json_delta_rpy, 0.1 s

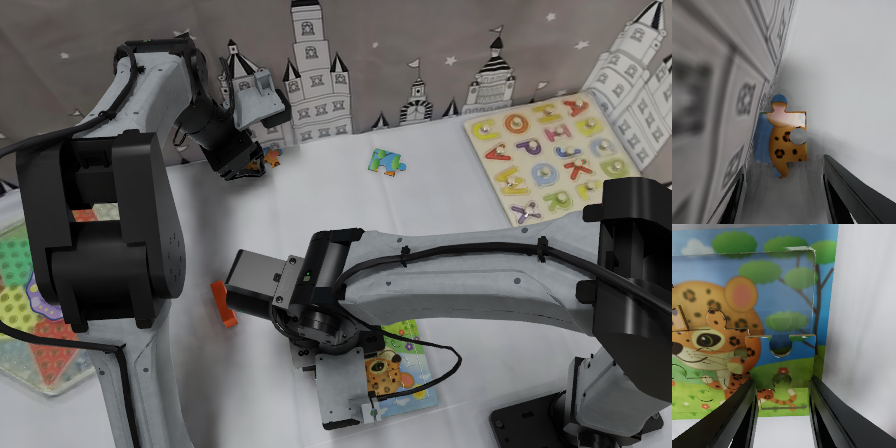R 155 30 29, 0 -1 -100, 6 100 -1, 38. L 463 82 28, 8 -37 -93, -96 -26 2, 55. Camera 7 67 684, 43 -11 -90, -25 -97 0

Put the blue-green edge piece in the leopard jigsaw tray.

{"right": {"position": {"x": 0.1, "y": 0.2, "z": 0.3}, "grip": 0.27}}
